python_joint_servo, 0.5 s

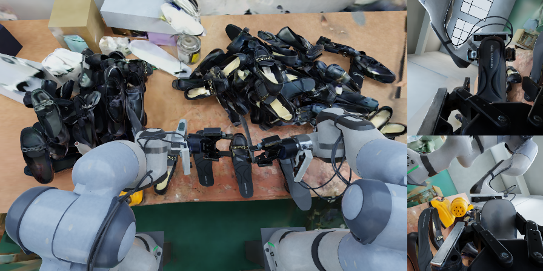R joints 6 -2 -24 -152 68 72 -41, 309 -130 309, -18 98 12, 38 -4 92, 60. L joints -23 0 6 -150 -101 94 37, 350 -72 297, -10 -99 4, -38 0 -92, 88. Camera 51 53 1123, 38 -2 -92, -3 -100 1
right.servo_j([0.099, -0.027, -0.410, -2.652, 1.187, 1.251, -0.716])
right.gripper.move(0.060)
left.servo_j([-0.393, -0.004, 0.103, -2.611, -1.769, 1.644, 0.652])
left.gripper.move(0.088)

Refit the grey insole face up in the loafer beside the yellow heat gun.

right.servo_j([0.107, -0.047, -0.414, -2.663, 1.188, 1.259, -0.709])
right.gripper.move(0.020)
left.servo_j([-0.393, -0.013, 0.102, -2.618, -1.768, 1.647, 0.650])
